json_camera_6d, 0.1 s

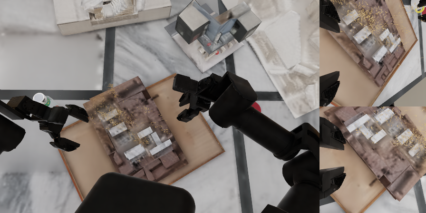R 81 15 919, -43 30 85, 15 -91 40, 38. L -272 102 865, 54 42 73, -23 91 -35, 82. Camera 1020, 7 -30 -95
{"right": {"position": [0.081, 0.015, 0.919], "rotation": [-0.892, -0.297, -0.340, 0.150, -0.906, 0.397], "gripper": 0.038}, "left": {"position": [-0.272, 0.102, 0.865], "rotation": [0.808, -0.025, -0.588, -0.227, 0.909, -0.351], "gripper": 0.082}}

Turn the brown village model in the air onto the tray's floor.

{"right": {"position": [0.053, 0.028, 0.915], "rotation": [-0.919, -0.160, -0.361, 0.016, -0.929, 0.370], "gripper": 0.039}, "left": {"position": [-0.248, 0.090, 0.874], "rotation": [0.772, 0.096, -0.628, -0.378, 0.864, -0.333], "gripper": 0.082}}
